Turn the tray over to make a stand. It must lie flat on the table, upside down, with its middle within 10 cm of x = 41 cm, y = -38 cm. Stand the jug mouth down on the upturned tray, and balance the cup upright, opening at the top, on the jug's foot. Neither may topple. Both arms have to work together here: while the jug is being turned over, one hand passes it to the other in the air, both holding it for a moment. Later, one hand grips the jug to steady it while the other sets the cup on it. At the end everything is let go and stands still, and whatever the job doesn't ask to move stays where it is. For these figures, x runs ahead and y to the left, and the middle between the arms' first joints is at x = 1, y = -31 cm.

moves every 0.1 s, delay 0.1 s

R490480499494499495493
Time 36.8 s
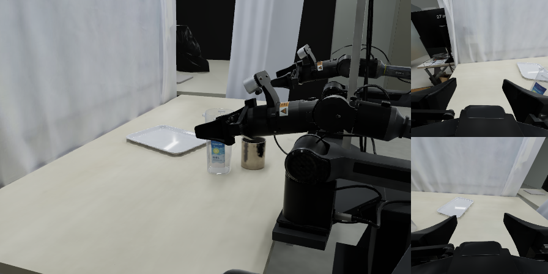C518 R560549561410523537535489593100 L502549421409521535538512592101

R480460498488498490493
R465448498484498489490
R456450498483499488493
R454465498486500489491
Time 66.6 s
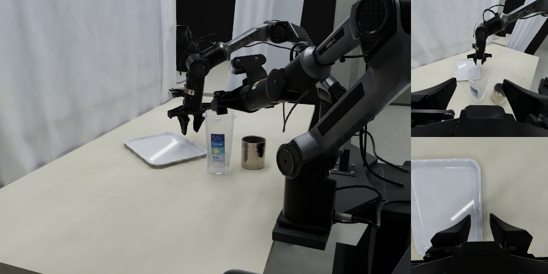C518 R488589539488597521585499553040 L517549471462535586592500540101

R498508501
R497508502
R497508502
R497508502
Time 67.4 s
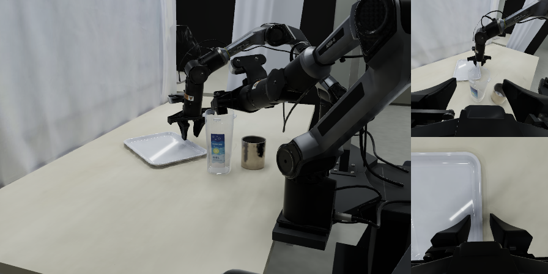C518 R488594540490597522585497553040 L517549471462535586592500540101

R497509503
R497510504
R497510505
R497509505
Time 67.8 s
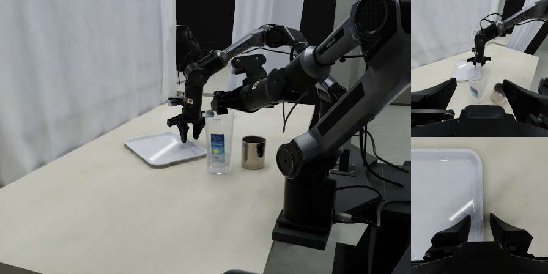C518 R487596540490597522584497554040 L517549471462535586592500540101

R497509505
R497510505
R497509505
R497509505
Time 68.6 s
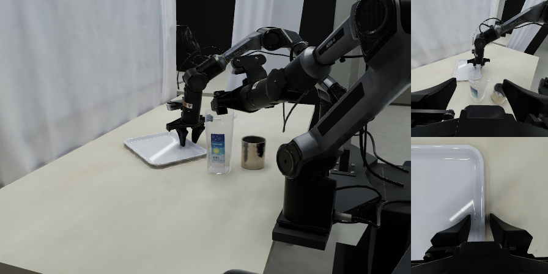C518 R486599541489597522584497554040 L517549471462535586592500540101

R500500500
hold
hold
R500501501500500500482
R500501501500501500482
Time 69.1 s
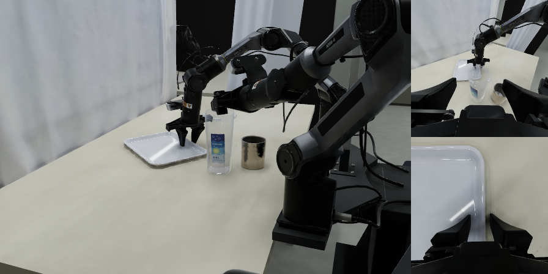C518 R486599541489597522584498554035 L517549471462535586592500540101

R500500501500501500470
R500500501500500500477
R501503501499500500486
R501503501500500500486
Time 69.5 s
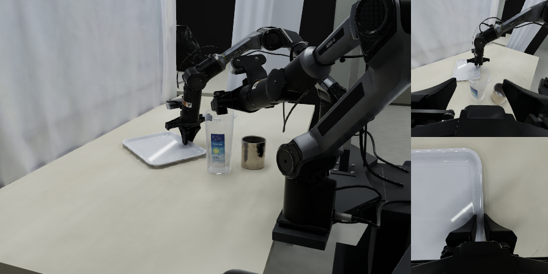C518 R485599541488597522585498553014 L517549471462535586592500540101

R502503501500500499487
R503503500
R498493498499492501490
R493483496498484502490
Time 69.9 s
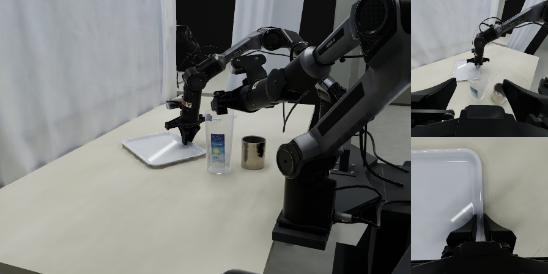C518 R485599541487597522585499553013 L517549471462535586592500540101

R489475494498477504490
R486469492497475505490
R482465492497475507490
R479462494497475509490
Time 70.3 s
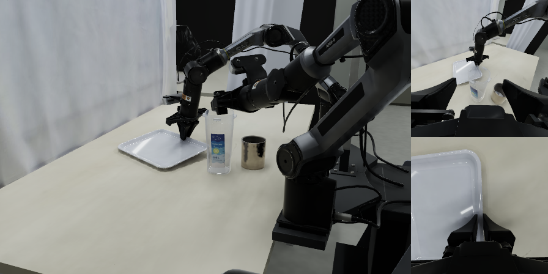C518 R483593539483597517570500571011 L517549471462535586592500540101

R475459495498475511490
R472457495499476512490
R470457496500476514491
R470457497500477515492
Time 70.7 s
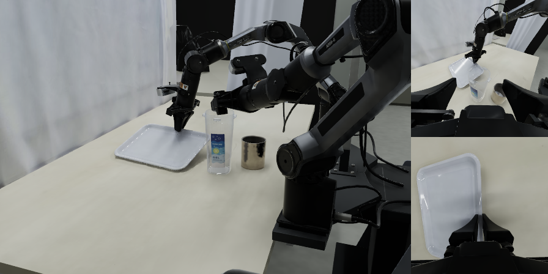C518 R478585537474596510548504588009 L517549471462535586592500540101

R469457499501477516492
R469457500501478517492
R469456500503478518492
R469455500504479519493
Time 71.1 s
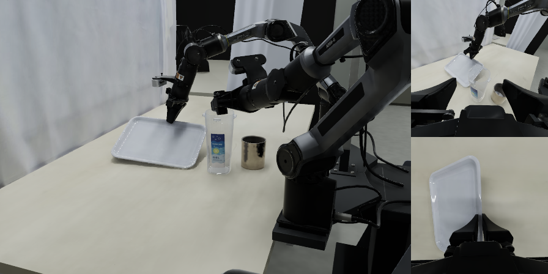C518 R471578537464593504522505597008 L517549471462535586592500540101

R470449501505480519493
R471444501505480520493
R474439502506481521493
R476437502507482522493
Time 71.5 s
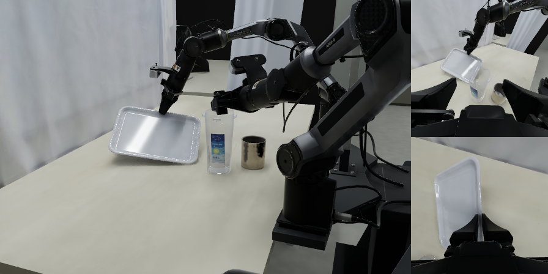C518 R465570538453589499497499600008 L517549471462535586592500540101

R479437502508483522493
R482439502509484522493
R484443502510485522493
R485446503511486522493
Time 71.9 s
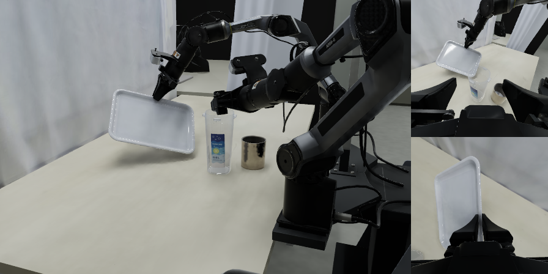C518 R461558538442581496475487596008 L517549471462535586592500540101

R488452504512487522493
R489455505513487521493
R491456506514488521493
R492456506514489522493
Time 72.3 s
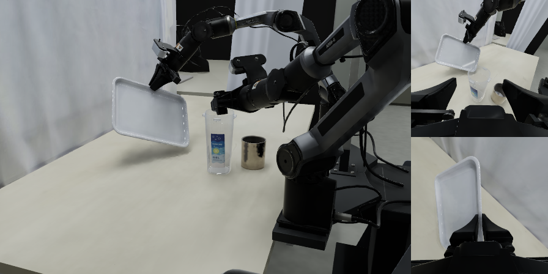C518 R459551539431572496462468586008 L517549471462535586592500540101

R494457506515490522493
R495458507516491522493
R499461507516492522493
R502463506517491522493
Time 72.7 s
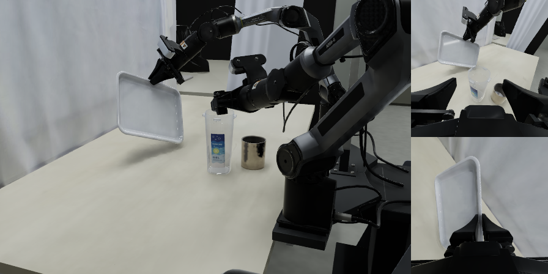C518 R459547540422563498456448573008 L517549471462535586592500540101

R506466505518491522493
R508468504518491523493
R510471505518492523493
R512473504519492523493
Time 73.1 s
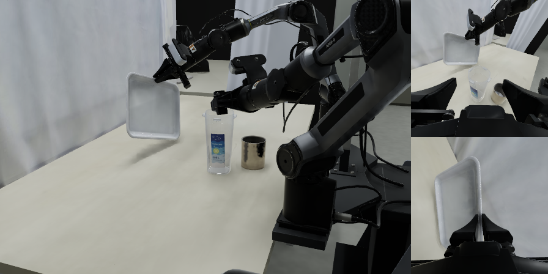C518 R463546541414552499456429555008 L517549471462535586592500540101

R513477505520494522493
R514479507520496522493
R514481508519498521493
R513482508517500520493
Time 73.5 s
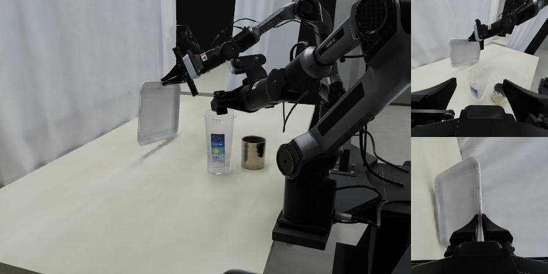C518 R469549542408540500462413531008 L517549471462535586592500540101

R510480507514500519493
R507478505511501517493
R505477504508502516493
R503477504506502514493
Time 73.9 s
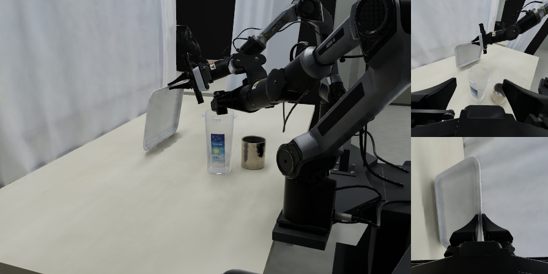C518 R473553543405531503469406515008 L517549471462535586592500540101

R503479504505502513493
R503481504505502512493
R503483504505502512493
R503484504505502511493
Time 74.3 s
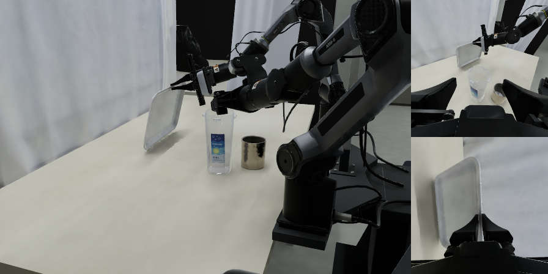C518 R475553543404526505474404508008 L517549471462535586592500540101

R501483504503502510493
R499481504502502509493
R498480504500503509493
R498479504500502509493
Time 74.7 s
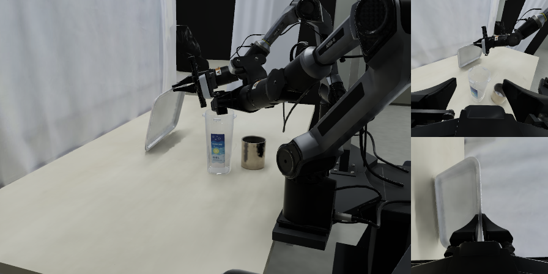C518 R476554543403524505476403504008 L517549471462535586592500540101

R498480504500502509493
R498480504500502508493
R498480504500502508493
R498480504500502508493
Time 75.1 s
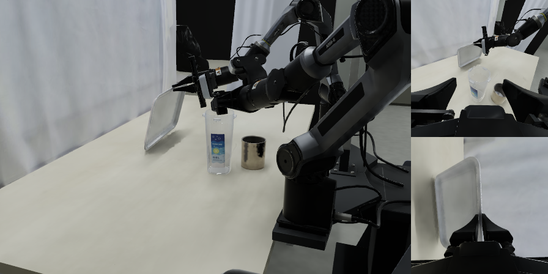C518 R476554543403524506477403504008 L517549471462535586592500540101

R498480504500502508493
R498480503500502508493
R498480504500502508493
R498480504499502508493
R498480504499502508493
R498480504499502508493
R498480504499502508493
R498480504499502508493
R498482503499502507493
R499486503499502505493
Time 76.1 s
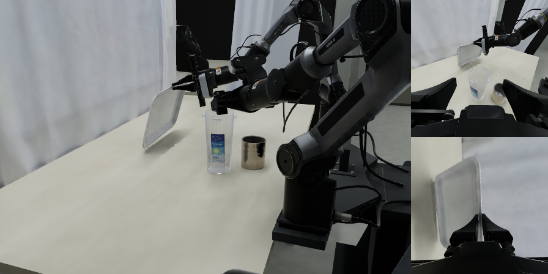C518 R476552544402521506479402504008 L517549471462535586592500540101

R499489501500501504493
R499491500
R499491500
R500492499
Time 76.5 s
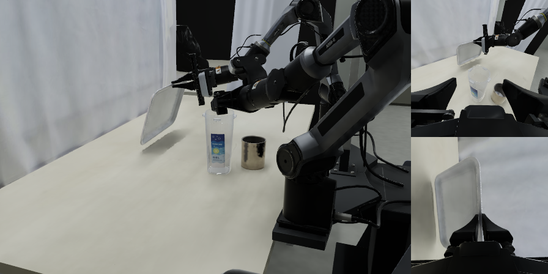C518 R475551544402519507482402505008 L517549471462535586592500540101

R500493500
R500493500
R500493499
R501503498
R503514497
R507518495499500500514
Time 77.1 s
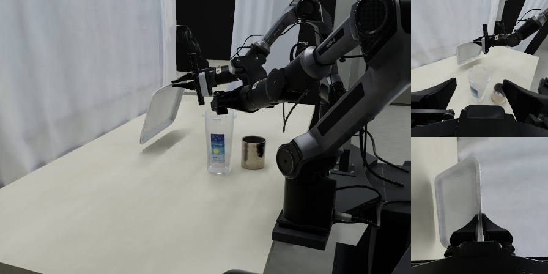C518 R475551544402517508483402505008 L517549471462535586592500540101

R510519494499500497500
R516516492497500494506
R521518492496500491500
R527526491495500487510
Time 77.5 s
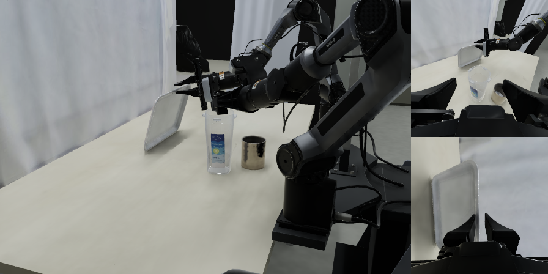C518 R479554542402518507483402505019 L517549471462535586592500540101

R530533490495500483511
R531541490494500481519
R531545490494500480515
R528546491494500481521
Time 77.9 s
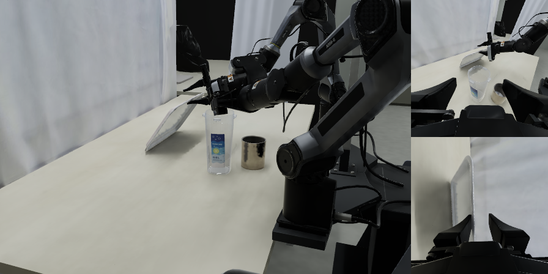C518 R487562539405530506470405510039 L517549471462535586592500540101

R526546492494500481515
R522547493494500482522
R519550494494500481516
R515550495494500482517
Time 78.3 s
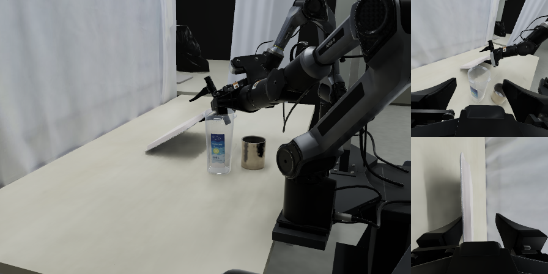C518 R494573537411545504456412516068 L517549471462535586592500540101

R513548496495500483511
R510540497497499487510
R507533498498499489505
R507522498498499492500
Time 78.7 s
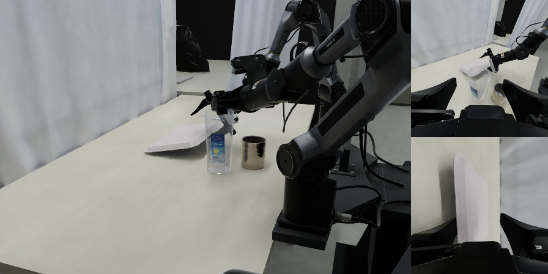C518 R497585536417556502445419520086 L517549471462535586592500540101

R508515498499499494500
R516511496499500495500
R525511493500500495500
R529501493500500495500
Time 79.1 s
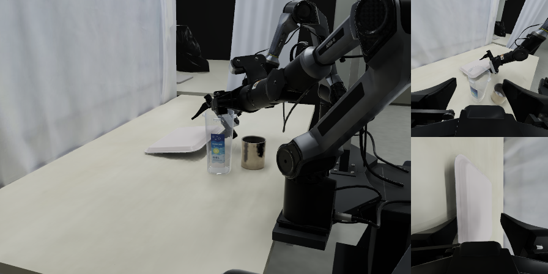C518 R499588535419559501442421521087 L517549471462535586592500540101

R526488493500500497500
R520470495
R520464496500499495500
R518481497500499493500
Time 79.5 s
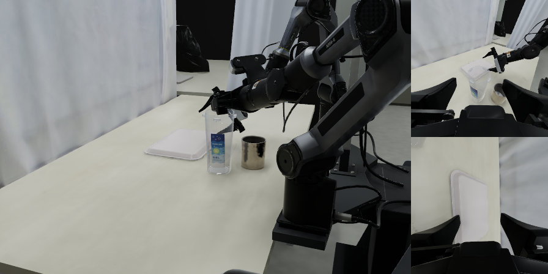C518 R504578533417556502445419522087 L517549471462535586592500540101

R514498497500499493500
R509508496500499494500
R508509496500498494500
R507509497500498495500
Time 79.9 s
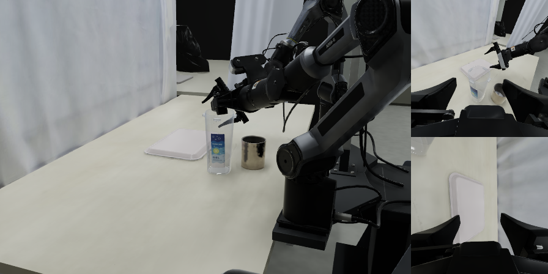C518 R506573533418558502444420521087 L517549471462535586592500540101

R507509497499498495500
R507509497499498495500
R507509497499499495500
R507509497500499495500
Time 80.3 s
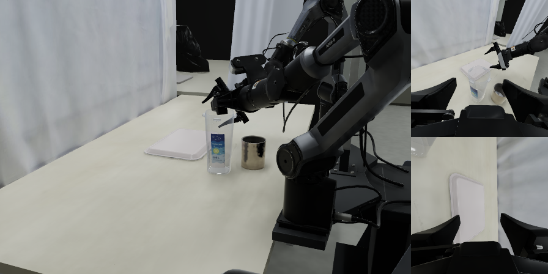C518 R506573533418558502444420522087 L517549471462535586592500540101

R507510497500499495500
R507509497500498495500
R506509497500498495500
R506509497500498495500
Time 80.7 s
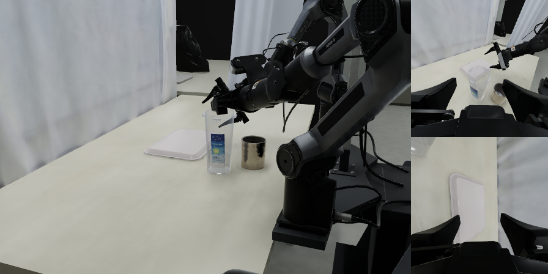C518 R506573533418558502444420521087 L517549471462535586592500540101

R507509498500498495500
R507509498500499495500
R507509497499499495500
R506509497500498495500
R506509497500498495500
R507509497499499495500
R507509498499499495500
R506509497499498495500
R506509497499498495500
R507509497500499495500
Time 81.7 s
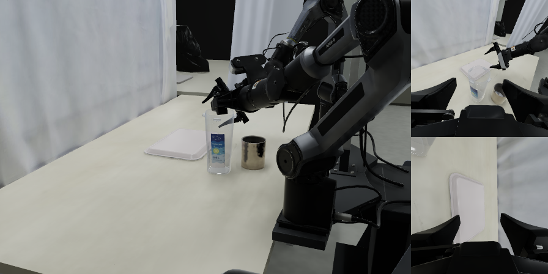C518 R506573533418558502444420522087 L517549471462535586592500540101

R507510497500499495500
R507509498500498495500
R506509497499498495500
R506509498499499495500
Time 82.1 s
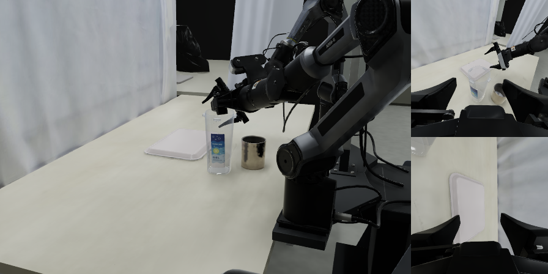C518 R506573533418558502444420521087 L517549471462535586592500540101

R507509497500499495500
R507509497500498495500
R507504498493503497500
R507499498486507499500
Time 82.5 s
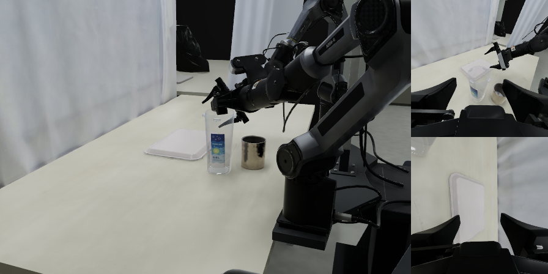C518 R506573533418558502444420522087 L517549471462535586592500540101

R507495499482510500500
R508495500481511501500
R508496500482510501500 L499515504
R508498500484509501500 L497530507
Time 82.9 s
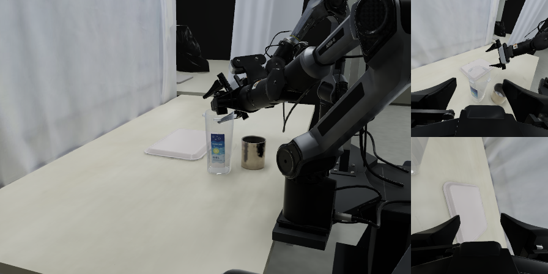C518 R506569533416554502452424544087 L517549471462535586591500540101

R508499499486508500500 L497538508
R508498499486508500500 L494536514
R508497499484508501500 L491532520
R507500500486507500500 L492522518
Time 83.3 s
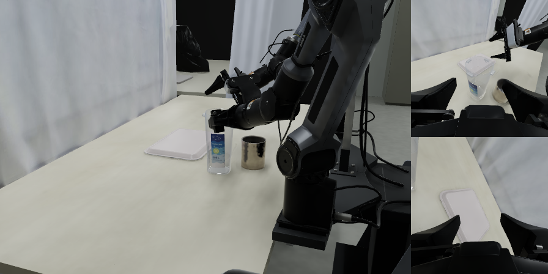C518 R507565533413550502461430560087 L516562475463538585591499540101

R507500499485507500500 L490515524
R508499499485507500500 L487511531
R508501498487506499500 L488508528
R508500499485507500500 L490507524
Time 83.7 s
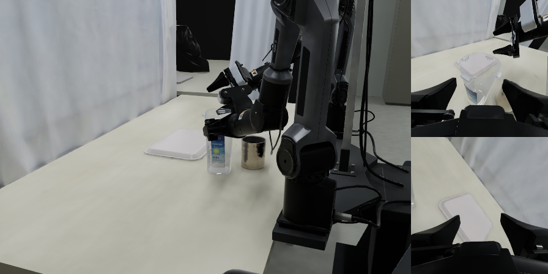C518 R507562533411546503471440574087 L512569484463537585591499540101

R508499499482508501500 L491507521
R509498500479509501505 L494504514
R509497499479510501505 L498501507
R509497499478510501500 L500500502500501502460
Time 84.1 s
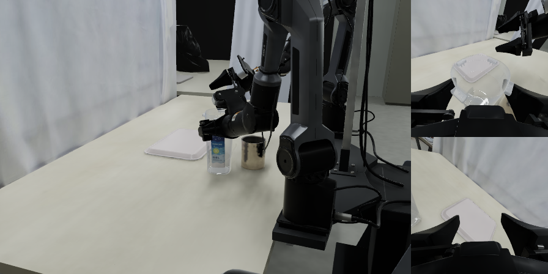C518 R508558534409541503482454587090 L509571490463537585591499540101

R509498499478510502500 L500500500500501502460
R509499500478509501500 L500484500500500501467
R508499499479508501500 L500469500500500501474
R507503498485505500500 L500469501501500501474
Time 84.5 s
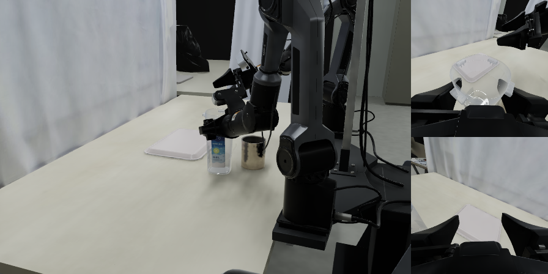C518 R509554534407537505495476597091 L509570490463538585592499540079

R507503498485505500500 L496469505504498498474
R508502498482506500500 L493470507507495494490
R508500498479507500500 L486472511510491489490
R508500498478508501500 L479474513513488486490
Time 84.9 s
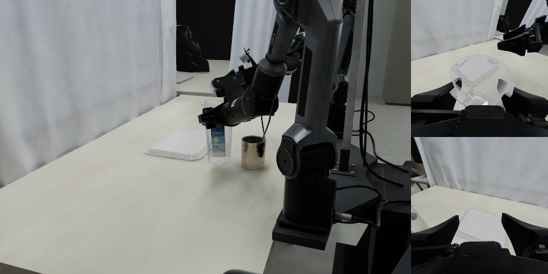C518 R510551534406533505504495600091 L508563491462539584590495543079

R507501498477508501500 L475476514514487484490
R507502498477507501500 L474478515515487483490
R507502497477507500500 L474481514515487482490
R507502496478506500500 L475482514515487482490
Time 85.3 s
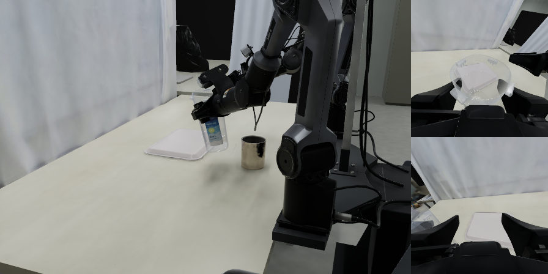C518 R511548534405529507513522597091 L501558496457535583581473553079

R507502496478506500500 L475482513515487483490
R506502496477506500500 L475482513515487483490
R505503496477506500505 L475482512515487483490
R505503495477506500505 L475481511516487483490
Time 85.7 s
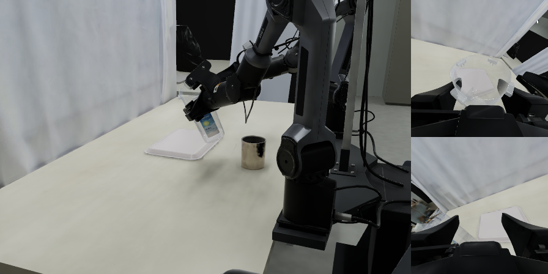C518 R512546533404527508520547586092 L494555500452534581565451558079

R504503494477505500500 L476481511516488483490
R504503494477505500500 L476482511517488483490
R502503493477505500500 L478482510517488483490
R502502492477504500500 L479483509517488483490
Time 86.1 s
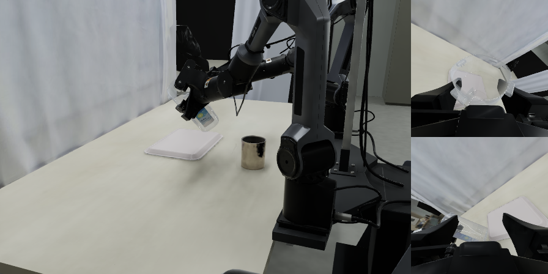C518 R513545532404525508524568569095 L487552504448532579545431557079

R500501491477504501500 L484484507517488484490
R499501490477504501500 L488486505518488484490
R498501490476504500500 L490486504518488484490
R497504489477504499500 L492485504519489484490
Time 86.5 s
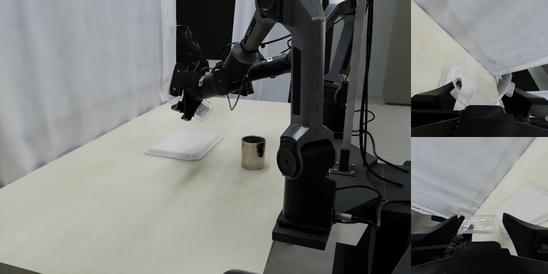C518 R513543530403523508524585547095 L481551506443531576522417551079

R496506488477504498500 L494484505519489485490
R496507487477504498500 L495484505520489486490
R495508487478503498500 L496484504519490487490
R495509487481502498500 L496484503518491489490
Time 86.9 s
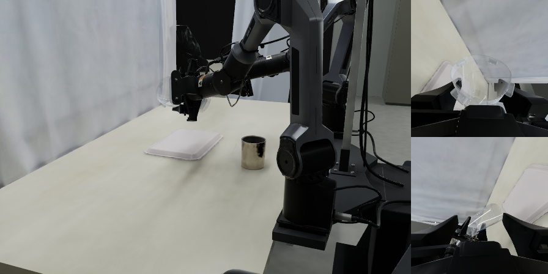C518 R511541528403522509523595520095 L480551506439531573498408538079

R495509488485502498500 L497483503516492491490
R496509489487501497500 L498483503515493493490
R495509489487501497500 L498484503514493493490
R495510489487501497500 L497484503515493493490
